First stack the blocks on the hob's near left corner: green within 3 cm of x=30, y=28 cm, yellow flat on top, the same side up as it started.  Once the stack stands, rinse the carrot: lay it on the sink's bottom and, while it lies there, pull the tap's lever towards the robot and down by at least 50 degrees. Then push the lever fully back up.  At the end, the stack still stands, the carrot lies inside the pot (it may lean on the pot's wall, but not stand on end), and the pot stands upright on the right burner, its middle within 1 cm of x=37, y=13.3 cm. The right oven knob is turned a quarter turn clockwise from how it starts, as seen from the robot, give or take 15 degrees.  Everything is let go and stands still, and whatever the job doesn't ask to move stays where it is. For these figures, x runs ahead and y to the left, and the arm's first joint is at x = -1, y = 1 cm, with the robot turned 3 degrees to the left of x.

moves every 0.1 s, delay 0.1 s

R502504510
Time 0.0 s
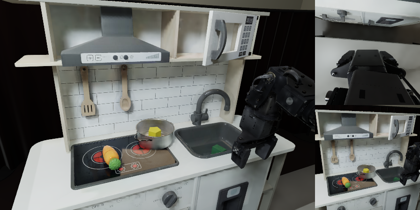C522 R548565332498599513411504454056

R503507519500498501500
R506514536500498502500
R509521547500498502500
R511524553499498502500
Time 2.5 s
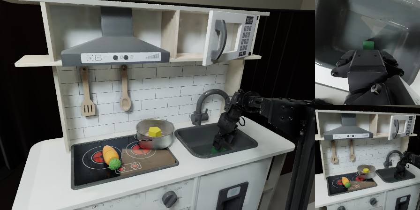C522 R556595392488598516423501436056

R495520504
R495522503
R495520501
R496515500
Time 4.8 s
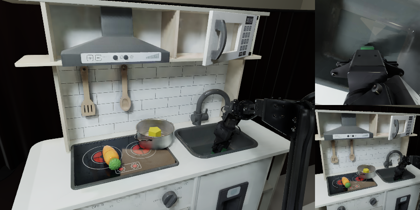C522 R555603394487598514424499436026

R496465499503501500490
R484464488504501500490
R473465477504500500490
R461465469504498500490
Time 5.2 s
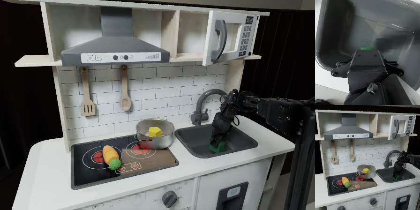C522 R550593390486598514423498436026

R456469463503497499490
R449472463503496500490
R444475463503496500490
R439480466502495500490
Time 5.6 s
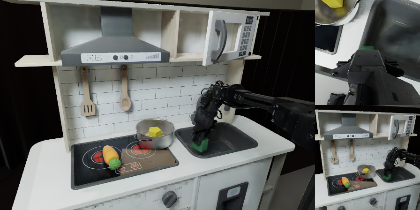C522 R532584377486598515424499435026

R437482468502494500490
R437480470502494500490
R437474471502495501490
R438470471502495501490
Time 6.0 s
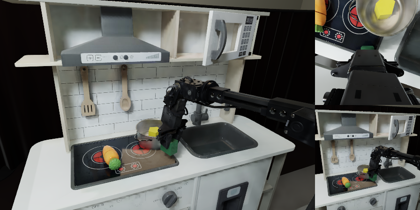C522 R508577363486598514426499433026

R440470472501495500490
R440480474501495500490
R441491475501496500490
R444510479
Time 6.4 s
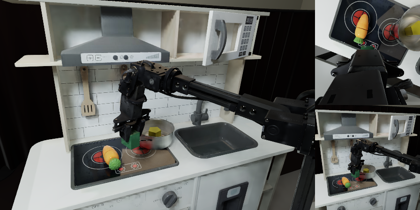C522 R484568353485598515430500429026

R446524482501497500490
R456528488
R464527491
R479525497
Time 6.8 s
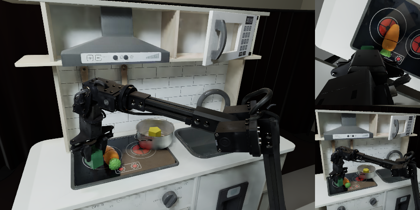C522 R465577346487598513432501426026

R491525501
R498519503
R500514503
R500506503501501501520
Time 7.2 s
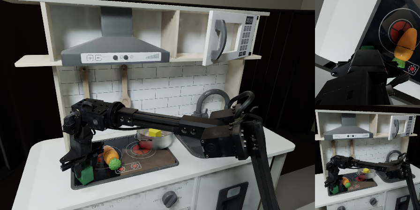C522 R461587345485598514433501426026

R500499503501501501520
R501498504501501501516
R500497504
R500497504
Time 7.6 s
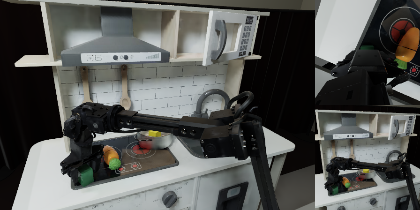C522 R461588345485598514433501426044

R500497504
R500497503
R500497503
R500498502
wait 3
R500487500
R500474500
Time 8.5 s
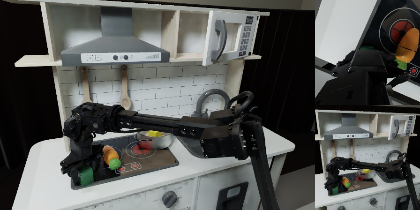C522 R460588345485598515433501426044

R500461500501502501500
R500455501502504502500
R507464506502505502500
R512475511502504502500
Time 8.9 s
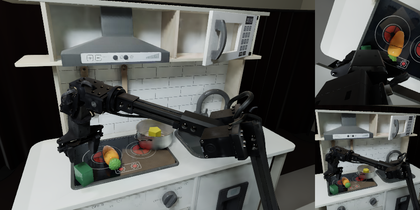C522 R461574346484597517430501429044

R527486523503506502507
R541492535505508504507
R551497545506511505508
R555500547506512505505
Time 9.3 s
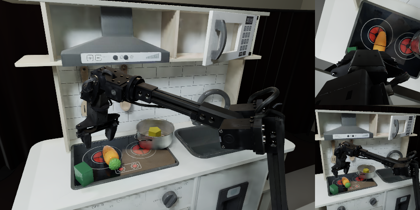C522 R470570355482596523424502435050

R556501549506513505505
R556501549506512505500
R551502544505510504500
R545503539503509503500
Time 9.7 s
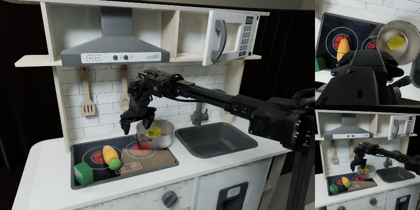C522 R490572374480592535416502446055

R532505530502507502500
R522509522501505501500
R510513513
R503516508
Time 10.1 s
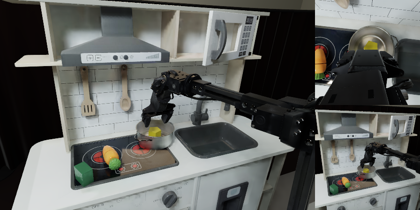C522 R501573385481589541412503453055

R500512503
R500507501
R501503500
R501503500
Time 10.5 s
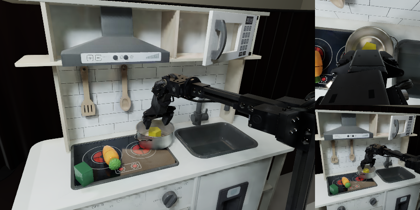C522 R501575386481589541412503453055

R501503500
R501503500
hold
hold
hold
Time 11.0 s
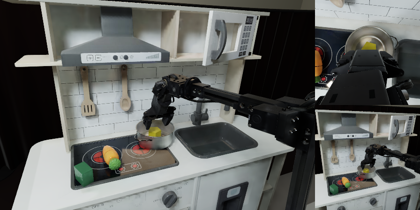C522 R502576386481589541412502453055

hold
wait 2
R499506505500499501500
R499514509500497500500
R499520510500498499500
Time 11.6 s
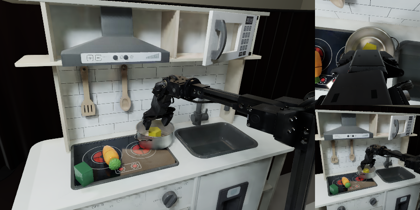C522 R501577387479589541413502451055

R498522510499498500500
R498518507
R499514506
R499507503500500499460
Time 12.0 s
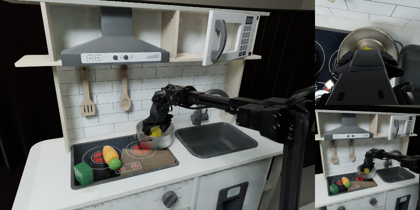C522 R500585391478589539414501449055

R500502501500500499460
R500500500500500500460
R500499500500500500463
R500499500500501500463
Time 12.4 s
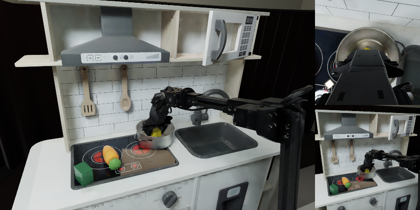C522 R500586391478589539414501449038

R500499500500501500463
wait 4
R500488499
R500476500
R499463499
R498455500502499501490
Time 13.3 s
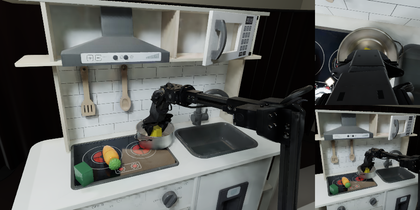C522 R500582391480591537414502449038

R489455490502497501490
R481454479501496501490
R472464469501495501490
R464474461502493501490
